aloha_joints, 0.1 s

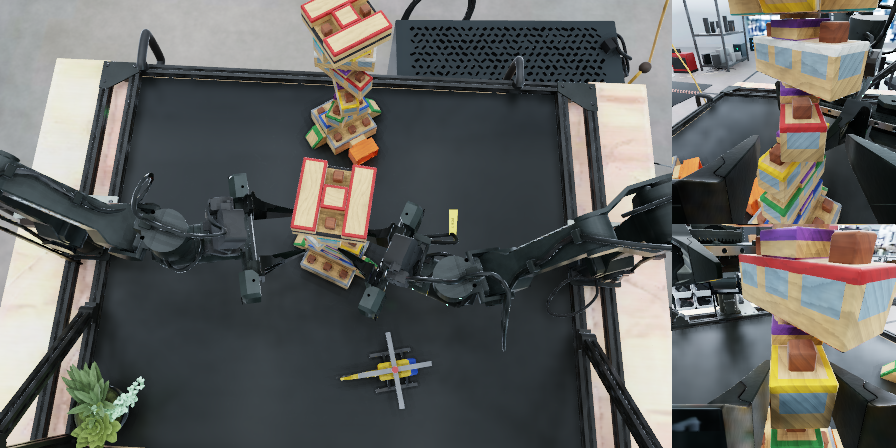R joints 17 102 35 56 39 6, -15 -22 144, 38 91 -14, 92 -39 0, 31. L joints -13 79 28 42 -26 -2, -18 62 197, 21 -97 -14, -98 -21 -1, 56. Camera -223 -13 959, 28 2 -96, 5 -100 0
[-0.225, 1.374, 0.485, 0.737, -0.447, -0.043, 0.71, 0.290, 1.775, 0.609, 0.981, 0.674, 0.110, 0.39]

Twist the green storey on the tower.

[-0.259, 1.305, 0.448, 0.701, -0.481, -0.053, 0.72, 0.290, 1.775, 0.609, 0.982, 0.674, 0.110, 0.00]
